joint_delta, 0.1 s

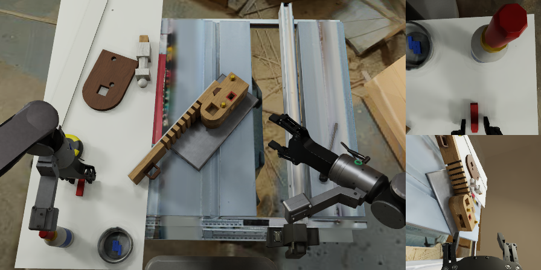R joints 97 77 -126 -120 -1 -4 -3, 439 -113 154, 61 70 -37, 42 10 90, 69. L joints -103 58 128 -92 27 -57 -49, 368 319 13, -10 0 -99, 4 100 0, 33. Camera 172 32 909, 33 0 -95, 1 -100 0

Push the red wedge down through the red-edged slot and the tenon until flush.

R500500500500500500500462 L500500500500505497503467
